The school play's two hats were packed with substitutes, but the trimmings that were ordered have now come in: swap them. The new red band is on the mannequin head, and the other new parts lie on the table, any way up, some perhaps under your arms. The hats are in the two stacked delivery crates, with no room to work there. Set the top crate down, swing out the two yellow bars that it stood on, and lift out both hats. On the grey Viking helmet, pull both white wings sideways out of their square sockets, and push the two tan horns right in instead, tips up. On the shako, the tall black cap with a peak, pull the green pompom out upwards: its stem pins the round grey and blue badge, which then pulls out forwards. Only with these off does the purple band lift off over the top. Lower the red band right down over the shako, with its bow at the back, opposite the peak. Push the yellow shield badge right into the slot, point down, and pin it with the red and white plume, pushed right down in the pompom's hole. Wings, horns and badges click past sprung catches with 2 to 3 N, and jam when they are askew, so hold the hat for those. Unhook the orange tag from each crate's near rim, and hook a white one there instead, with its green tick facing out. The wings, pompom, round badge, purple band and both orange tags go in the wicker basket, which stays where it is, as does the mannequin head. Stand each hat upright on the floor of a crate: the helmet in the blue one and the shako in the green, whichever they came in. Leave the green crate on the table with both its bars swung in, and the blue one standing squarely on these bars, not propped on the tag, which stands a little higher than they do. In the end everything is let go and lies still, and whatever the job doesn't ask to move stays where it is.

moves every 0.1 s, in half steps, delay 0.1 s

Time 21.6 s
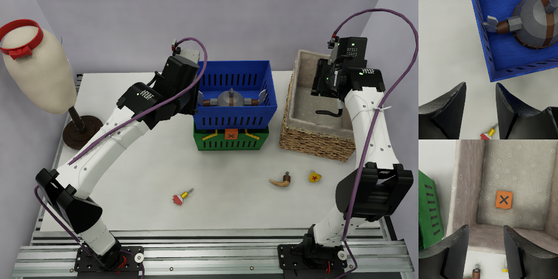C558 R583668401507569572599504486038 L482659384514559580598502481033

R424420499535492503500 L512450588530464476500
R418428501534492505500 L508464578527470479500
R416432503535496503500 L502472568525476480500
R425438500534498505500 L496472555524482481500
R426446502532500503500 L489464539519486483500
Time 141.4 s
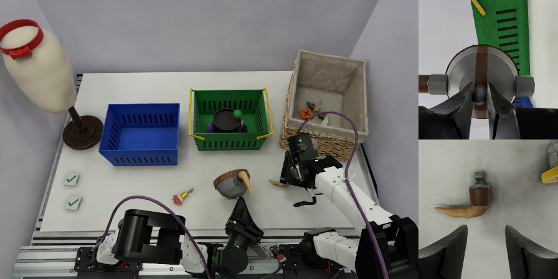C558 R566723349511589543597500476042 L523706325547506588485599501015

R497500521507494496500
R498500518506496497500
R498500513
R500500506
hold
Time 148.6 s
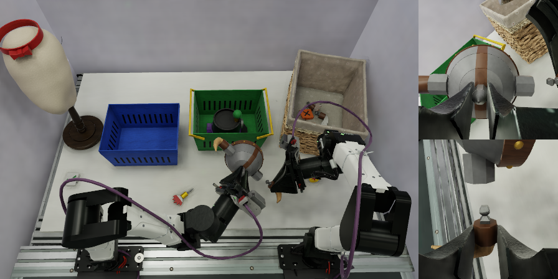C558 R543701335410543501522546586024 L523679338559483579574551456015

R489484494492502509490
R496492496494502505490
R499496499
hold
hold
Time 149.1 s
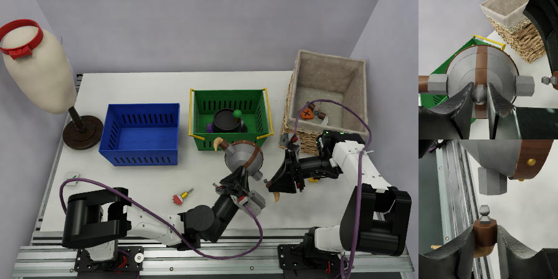C558 R541698334408538500520550584024 L523679338559483579574551456015

R501504501
R501504501
R501504501
R501504501
R501504501
R501504501
R501504501
R498506504504500499490
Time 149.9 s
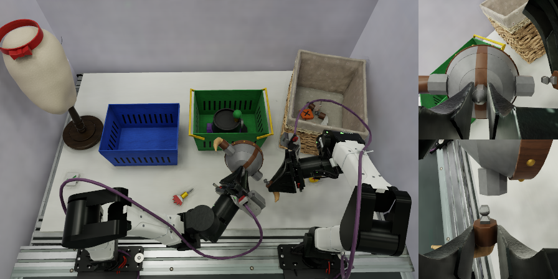C558 R541698334408538500521550584024 L523679338559483579574551456015

R494510508
R490512509504500502490
R491510505
R491512502501502504490
R489512502501504504490
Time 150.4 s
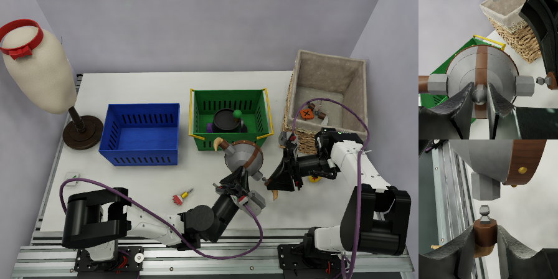C558 R540699336408539501521548585024 L523679338559483579574551456015

R489510499500502506490
R492504500
R494498500503502506490
R496498496
R496500496
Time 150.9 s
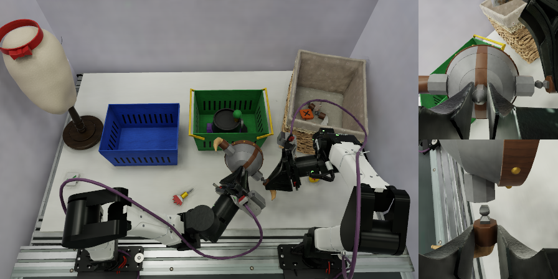C558 R539701337408538501521548585024 L523679338559483579574551456015

R496500496
R497498494
R497496497
hold
hold
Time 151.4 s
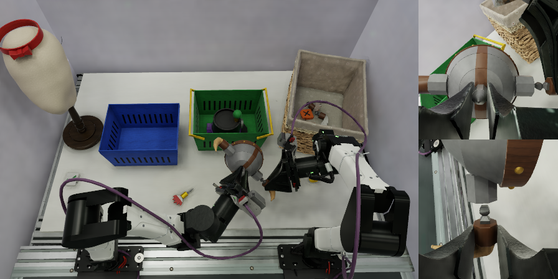C558 R539700336407537502521548585024 L523679338559483579574551456015

hold
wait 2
R499500501
R497500503
R494498503
R494496503
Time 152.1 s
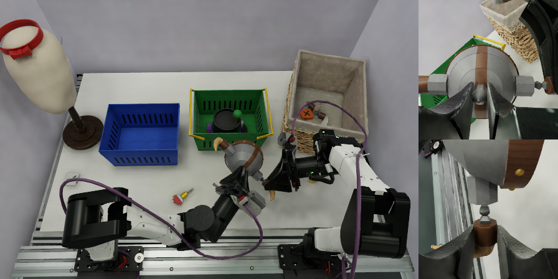C558 R539700337407536503521548585024 L523679338559483579574551456015

R491494502499498499490
R491494502
R493494504
R493492507
R495492507
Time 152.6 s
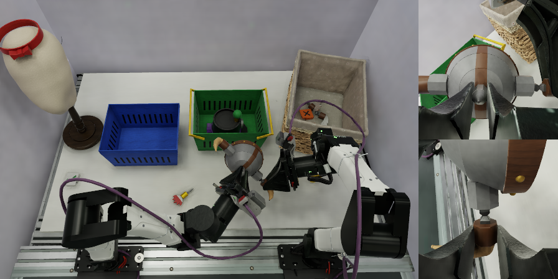C558 R537700336407536501521550584024 L523679338559483579574551456015

R495492507
R497492505
R498494504
R498494504
R498494504
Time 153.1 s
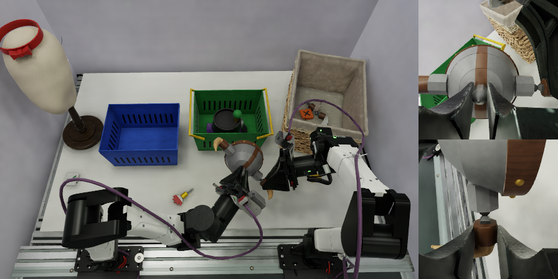C558 R537700337407537502521550584024 L523679338559483579574551456015

R498494504
R500494506
R500496506
R501496504
hold
hold
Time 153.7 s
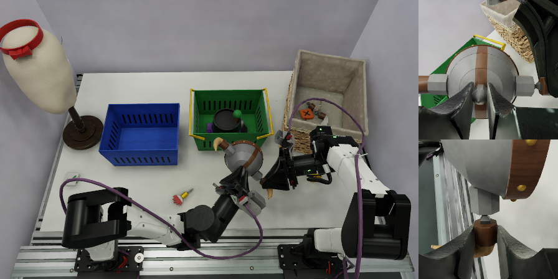C558 R537699337407537502521549585024 L523679338559483579574552456015

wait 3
R499500501
R494498503
R490490509500498503490
R482484516503494503490
R479474524507490505490
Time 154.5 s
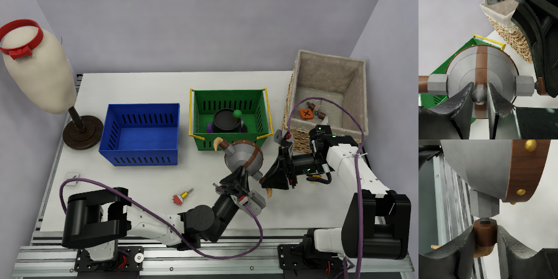C558 R536698338407537501520548585024 L523679338559483579574551456015

R474470531505488506490
R473470532507488507490 L500506497
R473466532507488510490 L505508493
R476472521505490509490 L508512491500504506490
R482476516505494509490 L512516486500506506490
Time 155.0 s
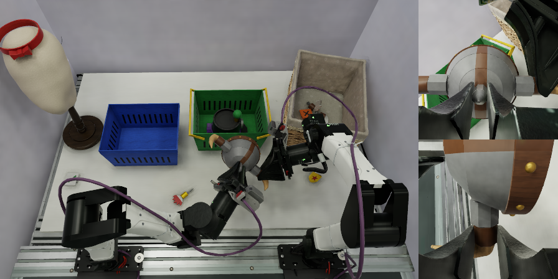C558 R533695342407537495515547587024 L521677341554481582577549460015

R487480512508496512490 L516520485500508506490
R487480512508496512490 L516520485500508506490
R487480512509496510490 L516518485500508506490
R488480514511496512490 L515518487500508506490
R487482512511498512490 L515518487500508506490
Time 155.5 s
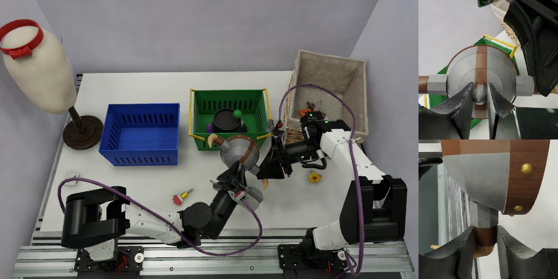C558 R532694342408538494514548587024 L520676341554480582578549461015

R488482511509498510490 L513518488500508506490
R488482511508498512490 L513518488500508506490
R490482509508498512490 L513518488498508504490
R490484509507498510490 L513518488497508505490
R490484507505500512490 L515520487497508505490
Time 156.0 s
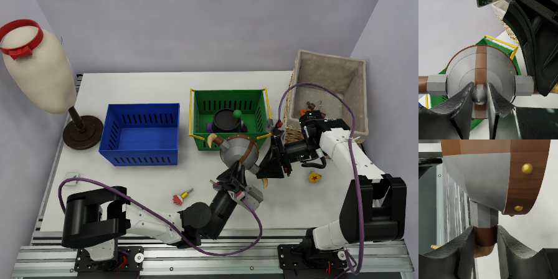C558 R532694343408538493513547588024 L520676341554480582578550462015

R490484507505500512490 L515518487497508505490
R491484505505500512490 L515518487497510505490
R491484505505500512490 L515518487497510505490
R491484505504500510490 L515518487497510505490
R491484505504500510490 L515518487497510505490
R491484505504500510490 L515518487497510505490
R491484505504500510490 L515518487497510505490
R491484505504500510490 L515518487497510505490
R491484505504500510490 L515518487497510505490
R500498494500508508490 L515518487497510505490
R508510482497514505490 L515518487497510505490
R514520474493518504490 L515518487497510505490
R519524467487520501490 L515516487498510504490
R516520473486516499520 L512514492500508503490
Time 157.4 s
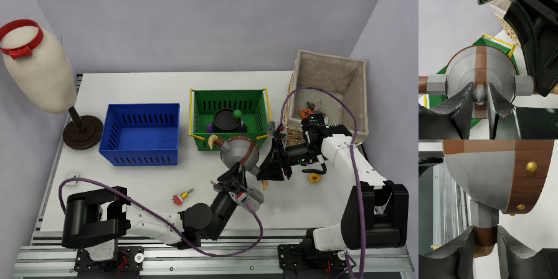C558 R533695342407537497515544588024 L521677340555481581577551460015

R511516479486512499520 L506510497
R507514483486508499519 L503508500
R510524478481508493500 L493500507
R511524479485506492500 L493498507
R511524479485506492500 L493498507
